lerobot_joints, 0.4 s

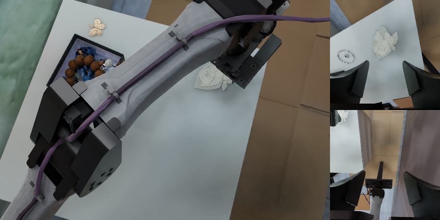R joints -10 85 110 -87 -5 -10, 272 -272 305, 47 1 -88, 2 -100 0, 87. L joints -31 138 130 -67 -1 -6, 427 -30 76, 24 -12 -96, -43 -90 1, 74. Camera 144 -1 755, 25 7 -97, 27 -96 0
{"right_j1.pos": -10.4, "right_j2.pos": 85.1, "right_j3.pos": 109.6, "right_j4.pos": -87.3, "right_j5.pos": -5.3, "right_j6.pos": -10.2, "right_grip.pos": 100, "left_j1.pos": -31.4, "left_j2.pos": 138.3, "left_j3.pos": 130.4, "left_j4.pos": -66.5, "left_j5.pos": -1.4, "left_j6.pos": -5.7, "left_grip.pos": 85}

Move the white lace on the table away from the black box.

{"right_j1.pos": -10.4, "right_j2.pos": 85.1, "right_j3.pos": 109.6, "right_j4.pos": -87.3, "right_j5.pos": -5.3, "right_j6.pos": -10.2, "right_grip.pos": 100, "left_j1.pos": -26.0, "left_j2.pos": 107.0, "left_j3.pos": 96.5, "left_j4.pos": -53.1, "left_j5.pos": -8.5, "left_j6.pos": -16.3, "left_grip.pos": 86}
